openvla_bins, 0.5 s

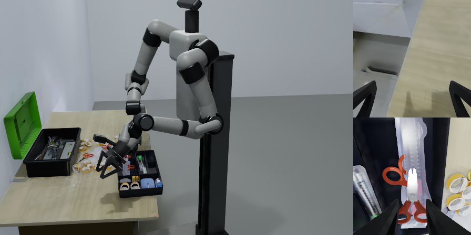R -221 174 1776, -18 91 37, -98 -14 -13, 32. L -277 200 1450, -64 75 -13, -36 -15 92, 89. Base. Camera 836, 0 -94 -34

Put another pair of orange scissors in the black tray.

127 134 129 128 128 130 134 128 128 128 128 128 128 252 128 128 128
